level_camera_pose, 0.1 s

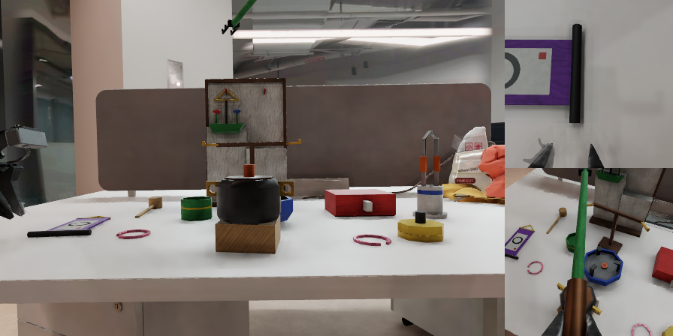R 51 -215 310, -34 44 83, 93 1 38, 14. L -373 73 484, 59 81 5, 9 0 -100, 23. Camera 118, 0 3 100, 100 2 0
R513446328466544583593501538014 L407518371559581505509500400023

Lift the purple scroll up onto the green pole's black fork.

R513446328466544583593501537000 L408519371559581505509500400023
